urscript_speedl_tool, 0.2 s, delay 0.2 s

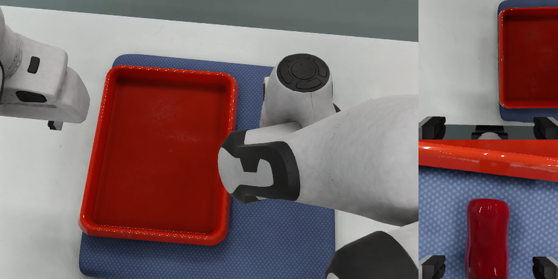R 126 862 355, 1 100 0, -4 0 100, 78. L -256 629 310, -2 100 -2, 99 1 -10, 78. Camera 928, 0 91 41, 100 0 0

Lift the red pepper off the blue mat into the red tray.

speedl(in_tool([-0.002, -0.002, 0.019, 0.00, 0.00, 0.00]), a=5) # right
rq_move(0) # right
speedl(in_tool([0.000, 0.000, 0.000, 0.00, 0.00, 0.00]), a=5) # left
rq_move(0) # left
